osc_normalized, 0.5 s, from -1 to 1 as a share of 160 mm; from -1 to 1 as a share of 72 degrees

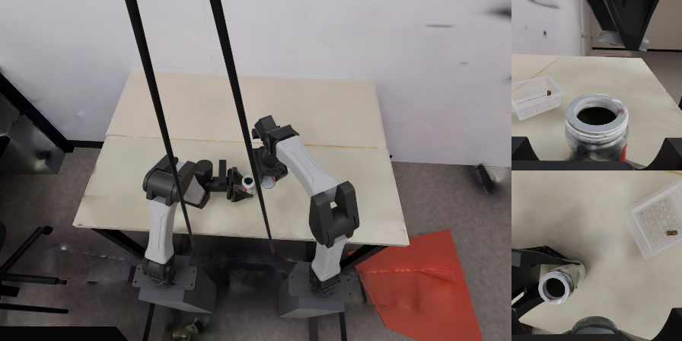R 308 -68 157, 17 15 -97, 26 -96 -10, 48. L 330 -4 30, 10 -99 -12, -100 -10 1, 44. Camera -127 -39 996, 49 2 -87, 5 -100 1

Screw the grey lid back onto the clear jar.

[0.002, 0.223, -0.069, 0.009, -0.011, 0.001, 0.88, 0.000, 0.000, 0.000, 0.000, 0.000, 0.000, 1.00]
